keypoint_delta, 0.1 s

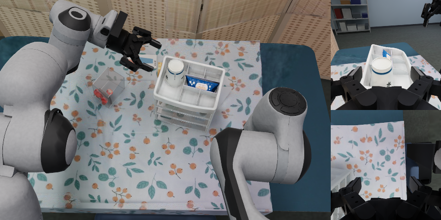R 233 837 252, 0 100 -2, -9 -2 -100, 85. L -23 827 574, 90 36 -25, -27 -1 -96, 85. Camera 1142, 1 91 42, 100 -1 0

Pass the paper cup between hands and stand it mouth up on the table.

L503504507503493499503493499
